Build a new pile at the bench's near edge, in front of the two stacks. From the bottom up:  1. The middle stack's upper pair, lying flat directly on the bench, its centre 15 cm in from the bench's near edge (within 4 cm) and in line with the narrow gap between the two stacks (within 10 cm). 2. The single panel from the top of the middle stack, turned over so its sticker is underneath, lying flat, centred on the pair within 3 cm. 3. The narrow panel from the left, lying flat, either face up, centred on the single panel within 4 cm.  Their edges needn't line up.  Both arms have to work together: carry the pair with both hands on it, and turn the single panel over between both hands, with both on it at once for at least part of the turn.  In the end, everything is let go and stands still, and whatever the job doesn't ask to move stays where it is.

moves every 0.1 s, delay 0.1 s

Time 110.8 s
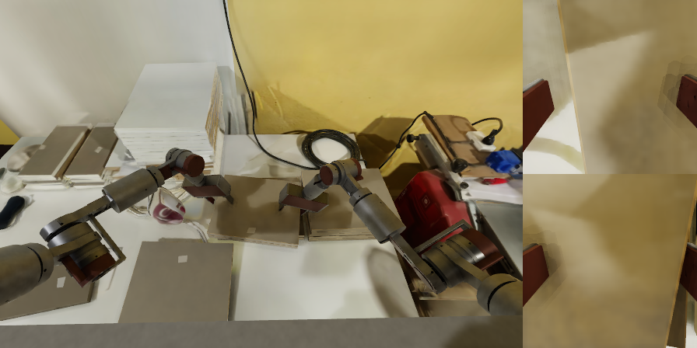C550 R526710381473594520595530491080e592637298 L459708392533594511593469481081e395620313 E500550

R496500500
R496500501
R496499501501500501500
R495499501 L500501499
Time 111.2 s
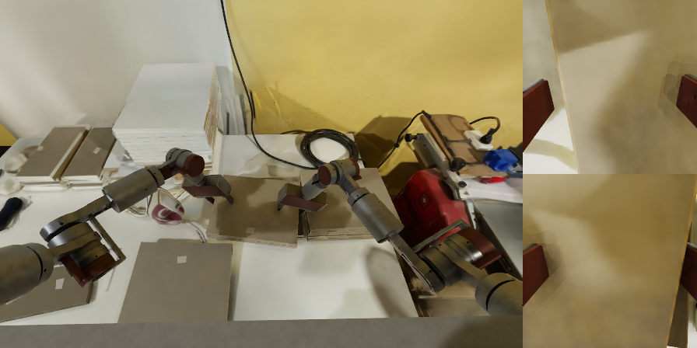C550 R524710382473594520595530491080e591637298 L459708392533594511593470481081e395620313 E500550

R496500501
R496500501
R496500501
R496499501 L501500500
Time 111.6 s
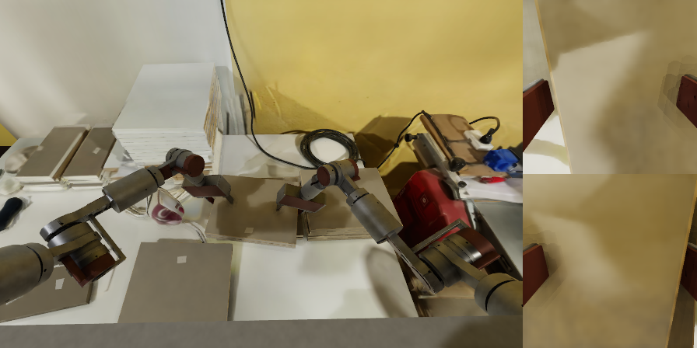C550 R523710382472594520595530491080e590637298 L459708392533594511593470481081e395620313 E500550

R497500500 L502500499
L502501499
L503501499
L503500500
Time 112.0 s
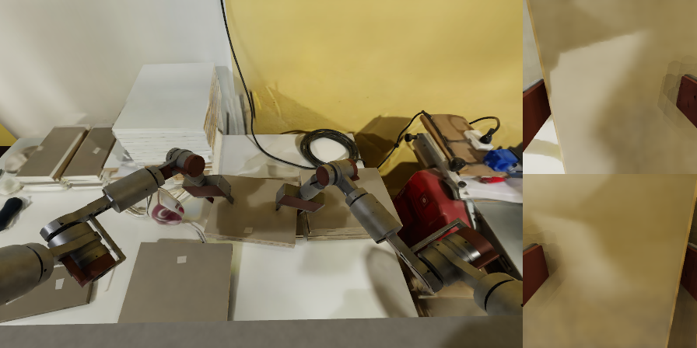C550 R523710382472594520595530491080e590637298 L459708392532594511594470481081e395620313 E500550

L503500500
L503500499
L503500499
R498500501 L503500499
